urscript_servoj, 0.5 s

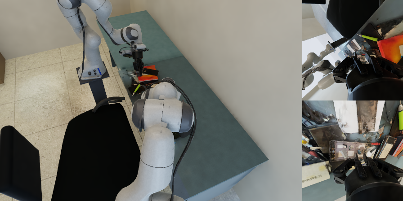R joints 58 37 2 -110 5 168 55, 355 42 44, 14 34 -93, 0 94 34, 26. L joints 19 -16 -52 -160 -85 124 75, 262 263 138, -18 -70 -69, 59 49 -64, 39. Camera -52 -705 1112, 24 58 -78, 92 -38 0
servoj([1.0111, 0.6489, 0.0398, -1.9137, 0.0896, 2.9235, 0.9602]) # right
rq_move(180) # right
servoj([0.3237, -0.2813, -0.8993, -2.7881, -1.4782, 2.1579, 1.3116]) # left
rq_move(142) # left

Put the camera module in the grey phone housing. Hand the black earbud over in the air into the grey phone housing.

servoj([1.0844, 0.4842, -0.0941, -1.8755, -0.0481, 2.5116, 1.0226]) # right
rq_move(182) # right
servoj([0.3237, -0.2813, -0.8994, -2.7880, -1.4782, 2.1579, 1.3095]) # left
rq_move(145) # left
